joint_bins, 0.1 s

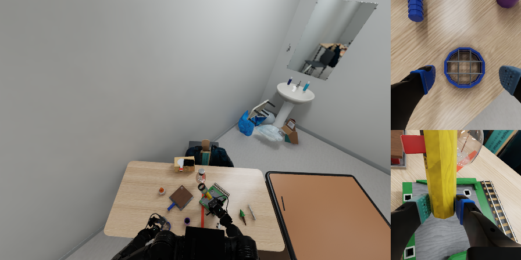R joints 2 22 -30 82 -3 4 4, 321 -74 90, 78 38 -49, 56 -77 30, 30. L joints 39 -58 9 89 -25 -20 -5, 150 233 46, 39 -40 -83, -70 -71 1, 83. Camera -75 47 1195, 70 1 -72, 4 -100 2

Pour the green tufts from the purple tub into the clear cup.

128 128 128 128 128 128 128 0 122 135 133 126 136 128 118 226
